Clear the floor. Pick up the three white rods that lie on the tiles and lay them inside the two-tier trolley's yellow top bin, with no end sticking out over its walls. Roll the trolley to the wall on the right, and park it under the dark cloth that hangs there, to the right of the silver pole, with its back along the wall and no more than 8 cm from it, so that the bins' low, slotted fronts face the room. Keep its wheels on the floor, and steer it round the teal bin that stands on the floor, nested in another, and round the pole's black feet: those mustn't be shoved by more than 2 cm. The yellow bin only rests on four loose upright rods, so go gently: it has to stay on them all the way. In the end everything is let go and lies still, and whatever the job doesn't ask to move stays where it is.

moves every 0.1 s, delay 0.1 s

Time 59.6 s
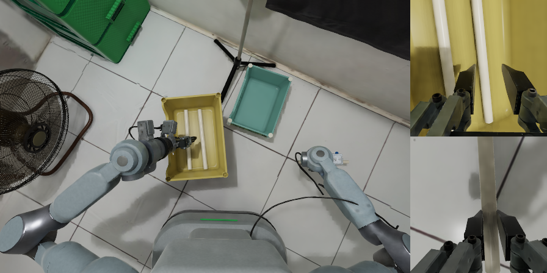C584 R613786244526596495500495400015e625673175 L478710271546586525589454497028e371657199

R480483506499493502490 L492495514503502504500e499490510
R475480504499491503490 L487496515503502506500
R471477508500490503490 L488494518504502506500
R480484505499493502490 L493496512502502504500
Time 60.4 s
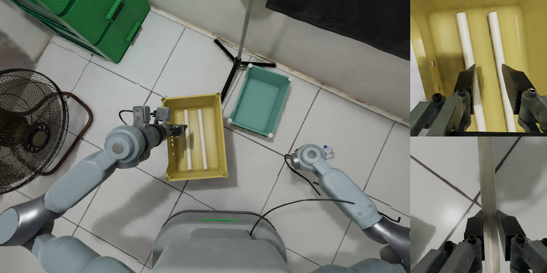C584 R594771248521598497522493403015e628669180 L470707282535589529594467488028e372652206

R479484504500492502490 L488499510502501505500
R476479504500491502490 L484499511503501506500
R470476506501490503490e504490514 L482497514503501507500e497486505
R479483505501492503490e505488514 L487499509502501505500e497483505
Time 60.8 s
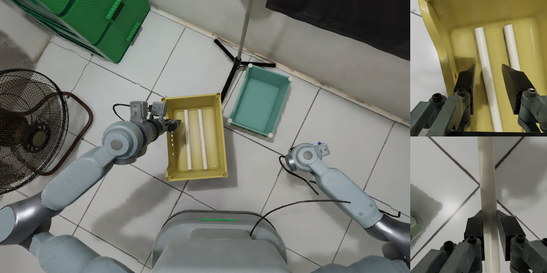C584 R585763250518598499533493406015e628667183 L464706286528591532596475486028e371649208

R482482504501492502490 L485499508502500505500
R478478504502491502490 L481501507502500506500
R472474505502490503490 L479500509503500507500
R480482503501493502490e503489513 L485500506502500505500e497488500
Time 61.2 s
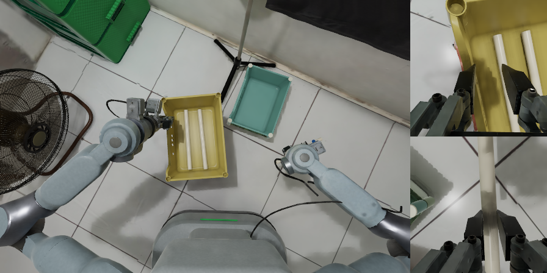C584 R576755251514599503544496411015e630663188 L457706290521592534597483485028e370644209

R480481504502492502490e505485514 L486501503501500504505e496485499
R480476504503491502490 L480502504501499506505
R474472504504490503490 L478504504501499506500
R483481502502493502490 L485503503501500504500
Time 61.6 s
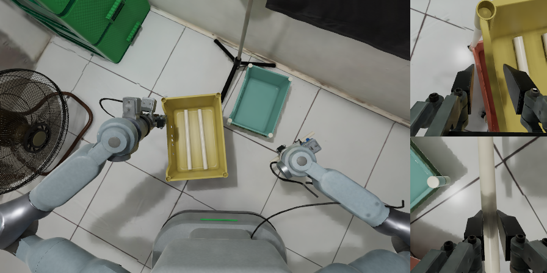C584 R568746253510599508555501416015e631660192 L450706291514592536599491486032e369640208

R483480503503492502490e503487511 L485505501500499503500
R479475504504491502490e504484514 L483509499500499504500e496488495
R476471504505490502490 L479511498500498504500e495487494
R483480502503493502490 L485506499500499503500
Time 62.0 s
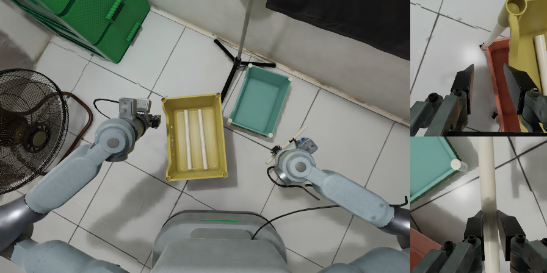C584 R560737254507599513564506423015e631656196 L443709292509593537599496487032e368638206

R482480501503492502490 L488509498498499502500
R479475503504491502490e501486513 L487513496497499501500
R474470504505490503490e501483516 L484517495497498501500
R485479503504493502490 L489512496
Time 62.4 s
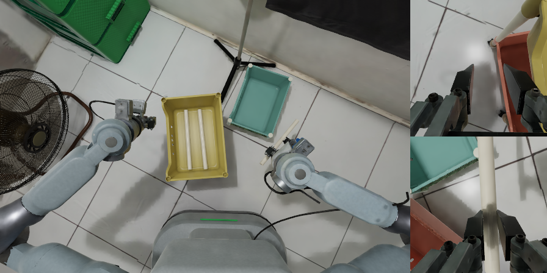C584 R552727255501598519572512432015e631653200 L438713291506594535599498489032e367636204

R484480501504492501490 L493514495497499500506e499493500
R480476501504491501490 L493518494495499499506e499493501
R474471503505489503490e498487517 L490520495495498499500
R482480502504493502490e500482513 L493513497497499499500
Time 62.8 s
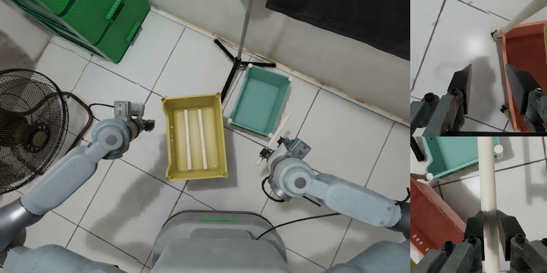C584 R544718256496597524579518442015e630650205 L435719288507595530600496491037e366635203

R484481503504493501490 L495518494495499498500
R478477501504490501490 L497526491493499497500
R480480502504492501490 L496522493494499498500
R488488500503495501490e499486510 L499524494493499496500
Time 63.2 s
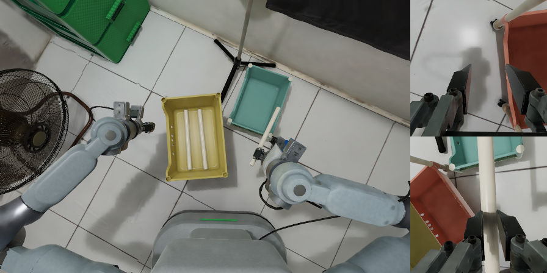C584 R536710257491595529585522452015e629646210 L433727286510597523599491493037e366634204

R494494499502497500490e501482507 L502529493492499494500
R499497500 L501535490491499495506
L502534490491499495506
L505534491491499494506
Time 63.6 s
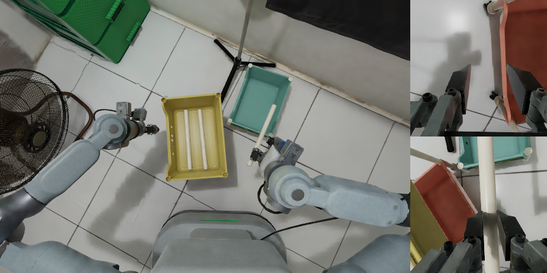C584 R534707257490595531587523456015e629642213 L435739282519598512598481496040e368632209

Re501488503 L505534492491499494500
Re502485503 L506534492491499495500e513496527
L507533492491499495500
L509532493492500495500
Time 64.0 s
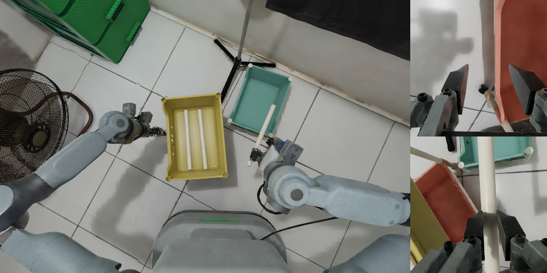C584 R533707257490595531587523456015e629639214 L440753278529596499596471501044e372631218

L510532493493500496500
Re501487502 L504520495496500498500
Re501485502 L505517495497500498500
L509518496497500498500e514501519
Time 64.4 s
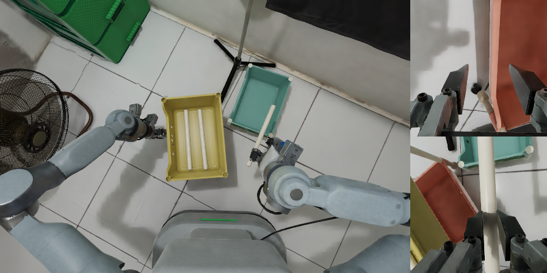C584 R533707257490595531587524456015e629637214 L444763276535593492594465504044e378634226

L511519494496500499500e517500521
L503512497
L503509499499500500500
Re501489502 L506509497e511498512
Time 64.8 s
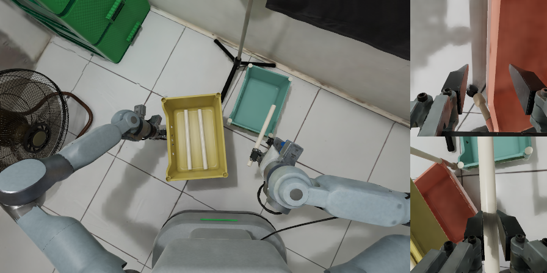C584 R534707257490595531587523456015e629636215 L447768275537592489593464505044e382634232

Re501489502 L508508497e512495515
L504506499499501500500
L504506499
L504507498
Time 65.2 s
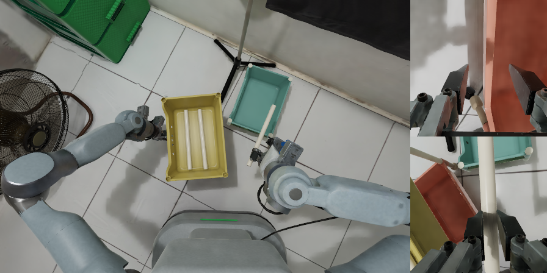C584 R534707257490595531587523456015e630633215 L450771275538592488593463506044e386633236

L506507497e511496512
L505505498e513493513
hold
Re500493501
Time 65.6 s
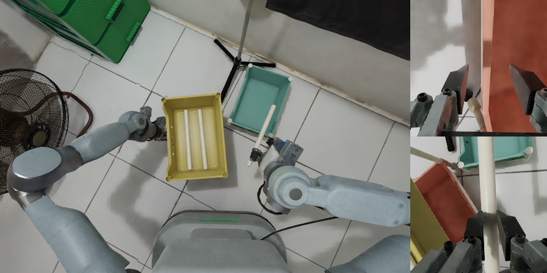C584 R534707257490595531587523456015e630633215 L452773274538592488593463506044e389633239

Re500494501
hold
hold
hold
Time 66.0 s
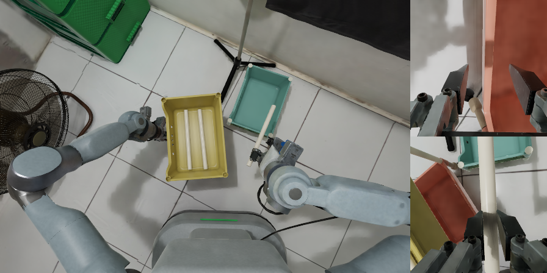C584 R534707257490595531587523456015e630632215 L451773274537592488593463506044e389632239

hold
hold
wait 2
R488494500500497500504 L504511499499500499500
R477488500501494499500 L509521497499500498500
